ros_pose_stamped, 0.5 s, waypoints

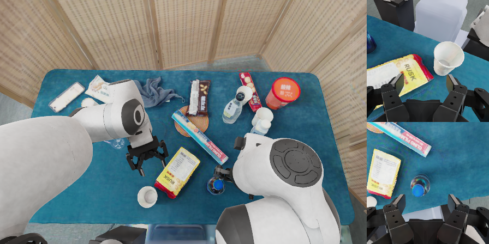R 310 -133 247, 1 1 -100, -15 -99 -1, 68. L 329 128 122, -60 -29 -74, -48 87 6, 68. Camera 244 13 849, 36 3 -93, 11 -99 1
right_pose: {position: {x: 0.3097, y: -0.1332, z: 0.2471}, orientation: {x: -0.997, y: 0.077, z: -0.003, w: 0.007}}
right_gripper: {position: 0.0680}
left_pose: {position: {x: 0.3295, y: 0.1277, z: 0.1224}, orientation: {x: 0.244, y: -0.902, z: 0.063, w: 0.352}}
left_gripper: {position: 0.0681}

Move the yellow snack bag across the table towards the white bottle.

right_pose: {position: {x: 0.3064, y: -0.0934, z: 0.2127}, orientation: {x: -0.989, y: -0.149, z: -0.007, w: 0.004}}
left_pose: {position: {x: 0.3402, y: 0.1219, z: 0.1345}, orientation: {x: 0.351, y: -0.890, z: 0.079, w: 0.280}}
left_gripper: {position: 0.0683}
